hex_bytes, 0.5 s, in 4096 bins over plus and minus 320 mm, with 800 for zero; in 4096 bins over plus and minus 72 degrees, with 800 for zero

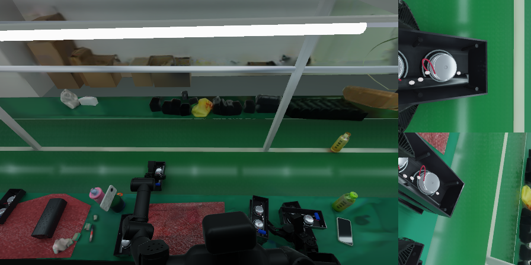R 383 1032 349, -25 58 77, 95 2 30, 108. L -344 1214 704, 1 79 61, 100 0 -3, 94. Camera 1246, -2 73 69, 100 3 0

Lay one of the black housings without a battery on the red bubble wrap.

80080080080080080000080C8037FF809803804000
